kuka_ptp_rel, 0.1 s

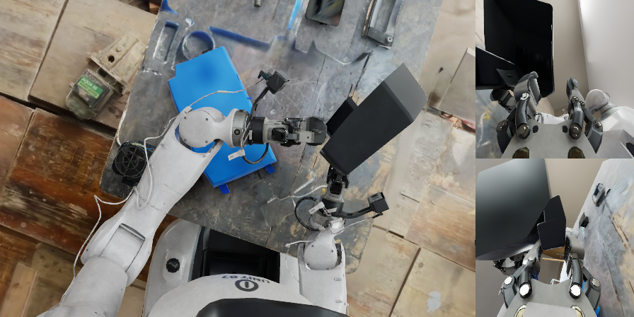R joints -111 -95 88 -90 -24 -40 -18, 375 -210 163, 97 -10 22, 20 -21 -96, 43. L joints 62 -88 -60 -72 -16 -24 -60, 393 -124 309, 3 -97 22, -28 20 94, 51. Camera 280 36 1195, 5 0 -100, 11 -99 1

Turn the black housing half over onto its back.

R: GRIP(0.0)
L: PTP_REL {A1 -0.41, A2 -0.87, A3 0.42, A4 0.43, A5 0.58, A6 0.15, A7 0.62}
L: GRIP(49.8)
